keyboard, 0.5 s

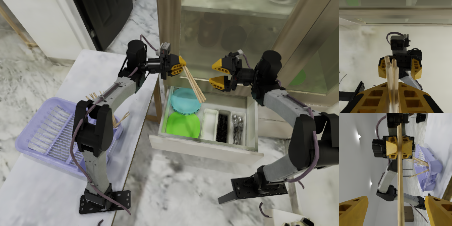R 147 574 468, -99 0 11, 0 100 -1, 69. L 37 583 522, 100 4 6, 4 -100 2, 7. Camera 860, -2 88 47, 100 2 0

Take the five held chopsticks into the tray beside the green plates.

R> x1 L> d14 f3 w3 k1 e1 l1 x7
